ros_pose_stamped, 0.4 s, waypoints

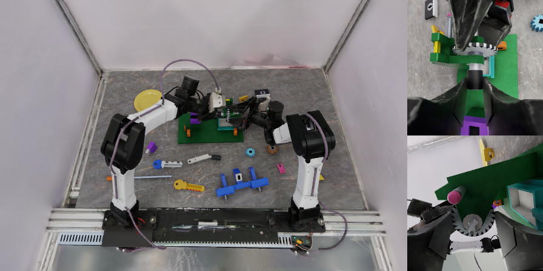R 415 -75 102, 53 83 -15, -26 -1 -97, 70. L 407 -16 112, 17 -82 -54, -97 -5 -22, 24. Camera -160 0 962, 48 4 -88, 2 -100 -3
right_pose: {position: {x: 0.4154, y: -0.0750, z: 0.1025}, orientation: {x: -0.699, y: 0.290, z: -0.116, w: 0.643}}
right_gripper: {position: 0.0696}
left_pose: {position: {x: 0.4073, y: -0.0161, z: 0.1117}, orientation: {x: 0.601, y: -0.641, z: 0.407, w: 0.249}}
left_gripper: {position: 0.0236}

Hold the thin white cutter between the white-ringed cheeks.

right_pose: {position: {x: 0.4157, y: -0.0751, z: 0.1024}, orientation: {x: -0.699, y: 0.290, z: -0.115, w: 0.643}}
right_gripper: {position: 0.0337}
left_pose: {position: {x: 0.4077, y: -0.0246, z: 0.1115}, orientation: {x: 0.586, y: -0.649, z: 0.419, w: 0.244}}
left_gripper: {position: 0.0005}
